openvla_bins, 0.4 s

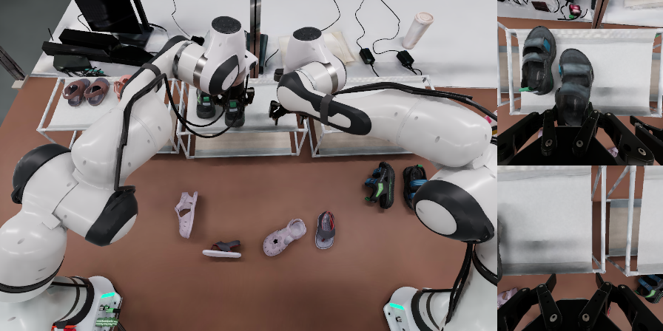R 143 -153 961, 0 46 89, 100 -3 1, 85. L -53 -203 948, -1 34 94, 100 -3 2, 59. Camera 1012, 0 -46 -89

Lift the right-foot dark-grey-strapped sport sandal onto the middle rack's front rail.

130 137 144 128 128 128 254 125 133 138 128 127 126 60
